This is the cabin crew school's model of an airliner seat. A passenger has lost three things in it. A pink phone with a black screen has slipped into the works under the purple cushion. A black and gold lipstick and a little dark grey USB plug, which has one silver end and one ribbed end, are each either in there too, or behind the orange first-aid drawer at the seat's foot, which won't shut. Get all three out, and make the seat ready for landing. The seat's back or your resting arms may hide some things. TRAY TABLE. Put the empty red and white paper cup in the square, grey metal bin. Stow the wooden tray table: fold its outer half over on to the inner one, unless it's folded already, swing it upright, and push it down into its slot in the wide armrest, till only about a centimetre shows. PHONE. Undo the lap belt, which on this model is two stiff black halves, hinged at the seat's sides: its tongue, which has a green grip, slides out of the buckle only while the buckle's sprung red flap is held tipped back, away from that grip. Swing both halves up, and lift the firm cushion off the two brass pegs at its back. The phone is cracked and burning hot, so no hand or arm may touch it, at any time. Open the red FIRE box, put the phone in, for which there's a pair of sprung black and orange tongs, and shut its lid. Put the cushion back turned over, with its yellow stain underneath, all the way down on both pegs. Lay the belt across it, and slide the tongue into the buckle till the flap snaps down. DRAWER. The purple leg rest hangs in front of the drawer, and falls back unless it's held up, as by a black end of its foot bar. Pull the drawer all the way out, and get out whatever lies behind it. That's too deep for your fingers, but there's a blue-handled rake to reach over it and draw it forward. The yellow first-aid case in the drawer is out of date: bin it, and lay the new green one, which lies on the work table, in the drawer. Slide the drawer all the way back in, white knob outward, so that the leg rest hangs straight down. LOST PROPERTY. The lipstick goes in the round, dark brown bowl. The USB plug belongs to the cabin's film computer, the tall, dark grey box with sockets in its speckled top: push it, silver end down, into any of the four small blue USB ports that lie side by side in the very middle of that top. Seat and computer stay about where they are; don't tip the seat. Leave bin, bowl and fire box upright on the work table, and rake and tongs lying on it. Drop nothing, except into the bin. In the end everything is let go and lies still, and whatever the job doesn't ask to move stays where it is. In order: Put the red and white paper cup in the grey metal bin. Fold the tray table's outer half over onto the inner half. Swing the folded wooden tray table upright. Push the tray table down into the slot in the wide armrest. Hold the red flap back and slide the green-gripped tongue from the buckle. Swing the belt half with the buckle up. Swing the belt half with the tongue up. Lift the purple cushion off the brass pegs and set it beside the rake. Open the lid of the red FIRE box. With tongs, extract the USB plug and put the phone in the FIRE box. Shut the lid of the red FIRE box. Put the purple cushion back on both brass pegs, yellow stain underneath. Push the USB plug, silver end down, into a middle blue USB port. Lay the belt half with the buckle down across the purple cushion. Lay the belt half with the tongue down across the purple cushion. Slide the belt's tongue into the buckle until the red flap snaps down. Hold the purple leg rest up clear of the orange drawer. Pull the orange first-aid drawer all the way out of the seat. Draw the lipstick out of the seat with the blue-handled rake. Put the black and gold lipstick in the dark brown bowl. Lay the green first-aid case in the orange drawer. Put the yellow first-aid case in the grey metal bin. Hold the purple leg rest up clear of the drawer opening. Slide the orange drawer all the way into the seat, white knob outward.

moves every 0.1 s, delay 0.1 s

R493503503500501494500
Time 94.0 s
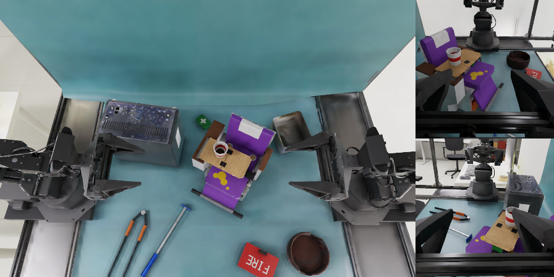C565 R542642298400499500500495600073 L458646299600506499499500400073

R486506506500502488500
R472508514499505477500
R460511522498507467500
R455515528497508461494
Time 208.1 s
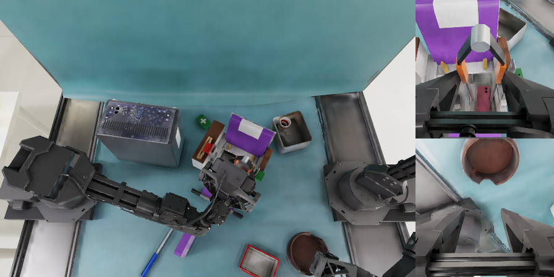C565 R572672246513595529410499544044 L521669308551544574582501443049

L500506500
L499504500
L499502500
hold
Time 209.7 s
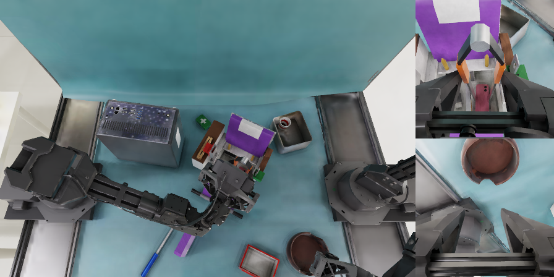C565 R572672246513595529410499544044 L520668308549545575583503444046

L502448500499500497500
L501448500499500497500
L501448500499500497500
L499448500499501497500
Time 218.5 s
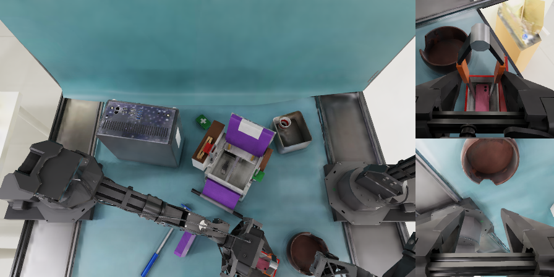C565 R572672246513595529410499544044 L535683245579549463457500410046

L499505501
L499505501
L499505501
L499505501
L499503501
L499501501
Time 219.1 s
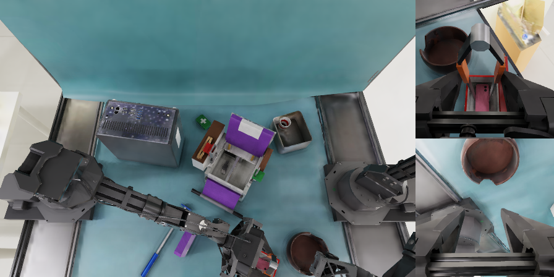C565 R572672246513595529410499544044 L535683245579549463457500410046

hold
hold
L500500500501500500514
hold
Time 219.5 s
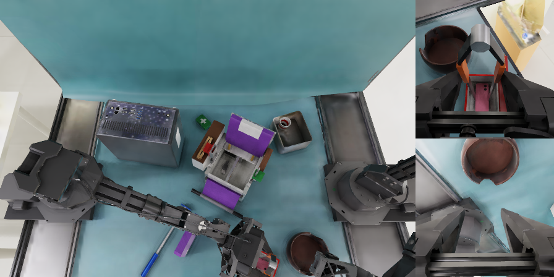C565 R572672246513595529410499544044 L535684245578550463457500410051

L500500501501500500496
L500500500500500500489
L500500500500500500494
hold
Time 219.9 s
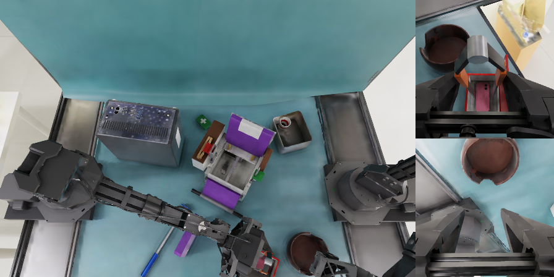C565 R572672246513595529410499544044 L535684246578550463457500410049

hold
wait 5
L500495500
L501491500
L501480500
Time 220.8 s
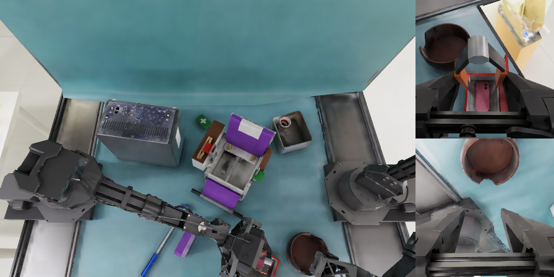C565 R572672246513595529410499544044 L535684246577552463458499409049

L502469500
L503459499501502496500
L504453500502502494500
L504457500501501494500
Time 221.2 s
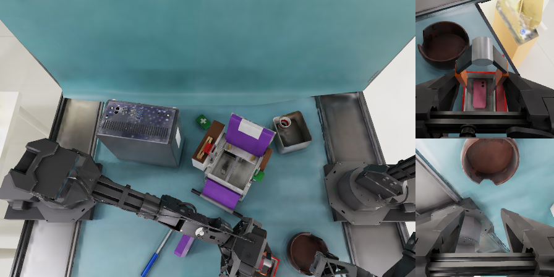C565 R572672246513595529410499544044 L534679245576554463457498410049

L503463500501501495500
L503471501500500495500
L503476500500500495500
L503479500499499496500
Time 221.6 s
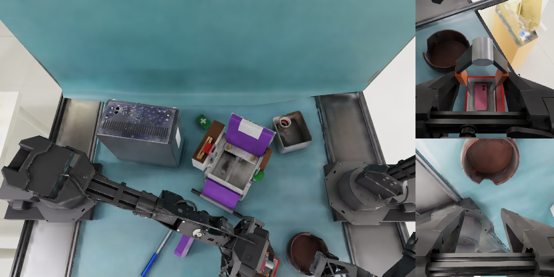C565 R572672246513595529410499544044 L534675245576553463456500410049

L504479500499499496500
L504479500499499496500
L504478500498500496500
L503479500498500496500
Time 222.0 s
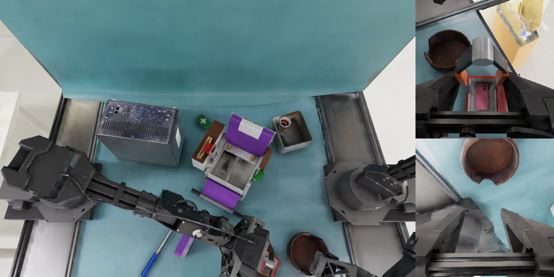C565 R572672246513595529410499544044 L534675245576554463456500410049

L503479500499499495500
L503480500499499496500
L503480500499499496500
L503481501499499496500
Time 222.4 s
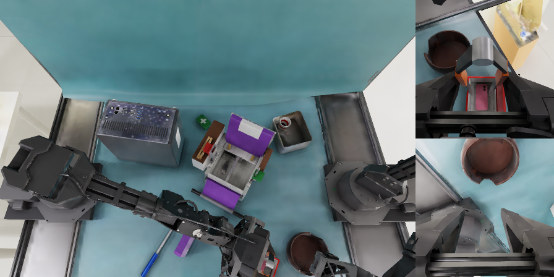C565 R572672246513595529410499544044 L534675245576554463456500410049

L503481500498499496500
L503480500498499496500
L503480500499500496500
L503481501499500496500
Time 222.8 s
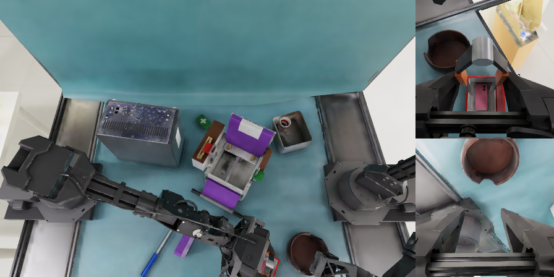C565 R572672246513595529410499544044 L534675245576554463457499410049

L503480500499500496500
L503480501499499496500
L503480500499499496500
L503481499499500496500
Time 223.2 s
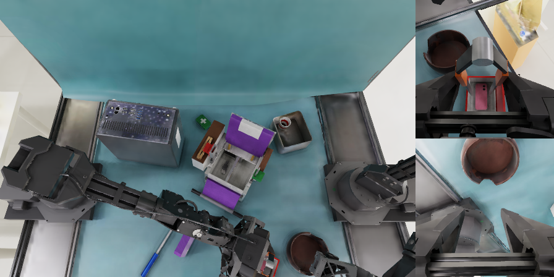C565 R572672246513595529410499544044 L534675245576554463456500410049

L503479500498499495500
L503479500498499495500
L503480500499499496500
L503482500499500496500
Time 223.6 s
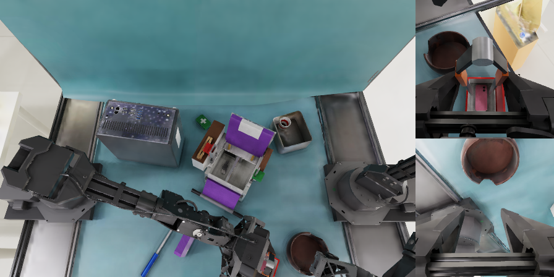C565 R572672246513595529410499544044 L534675245576553463457499410049

L503482501499500496500
L503480501499499496500
L502482500499499497500
L502482501499499496500
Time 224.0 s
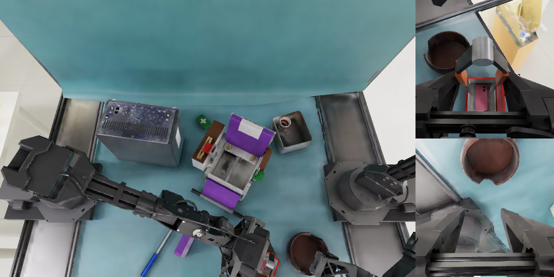C565 R572672246513595529410499544044 L534675245576553463456500410049

L503481501499500496500
L503481501499500496500
L502482500499499496500
L503481500499499496500
